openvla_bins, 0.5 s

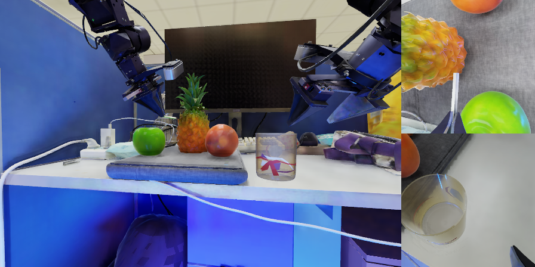R 198 -25 321, -24 60 76, 95 0 30, 87. L -100 -55 462, 47 80 37, -19 50 -84, 3. Camera 99, 0 -100 -2

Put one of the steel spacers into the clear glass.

155 118 123 140 146 133 255 169 127 107 148 174 157 0
